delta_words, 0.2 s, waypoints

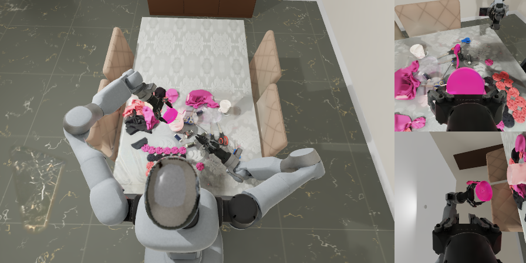R 27 1084 546, -80 -28 53, -29 95 6, 24. L -127 1136 699, 58 80 -17, -27 0 -96, 96. Camera 1361, 2 88 47, 100 -2 0

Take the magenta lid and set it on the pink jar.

R right 1 up 2 tipaway 0 L left 18 down 31 away 51 tipaway 4 tipleft 13 close 41
